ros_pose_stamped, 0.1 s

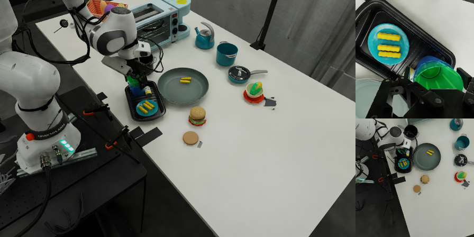R 378 83 71, -1 0 -100, -26 97 0, 87. Camera 44 -638 791, 39 48 -78, 78 -63 0
pose: {position: {x: 0.3776, y: 0.0826, z: 0.0706}, orientation: {x: 0.130, y: -0.992, z: 0.000, w: 0.004}}
gripper: {position: 0.0875}

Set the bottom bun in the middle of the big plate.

pose: {position: {x: 0.3785, y: 0.0835, z: 0.0743}, orientation: {x: 0.127, y: -0.992, z: -0.001, w: 0.001}}
gripper: {position: 0.0876}
